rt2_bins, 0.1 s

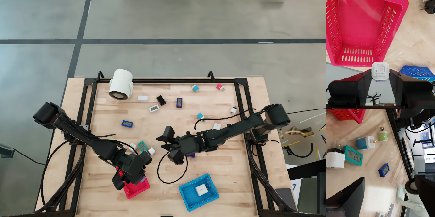R -54 29 151, 19 86 -48, 36 40 84, 54. L -198 121 105, -31 -42 -85, 66 -74 12, 28. Camera -292 21 1027, 43 0 -91, 0 -100 0

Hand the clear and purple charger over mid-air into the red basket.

0 128 128 128 128 128 128 84 124 131 125 129 126 113 255
